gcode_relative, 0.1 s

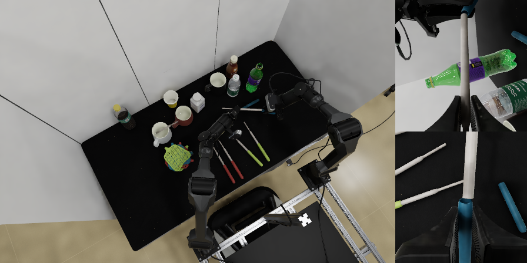R 353 -243 137, 20 53 -82, 93 -36 -1, 13. L 411 -113 183, 33 -92 -22, 14 28 -95, 8. Camera 85 254 1362, 26 -13 -96, -49 -87 -1

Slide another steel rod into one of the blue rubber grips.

T1 G91 G1 X0.0 Y0.0 Z0.0 A0.0 B0.0 C0.0 S0.0
T2 G91 G1 X0.0 Y0.0 Z0.0 A0.0 B0.0 C0.0 S0.0
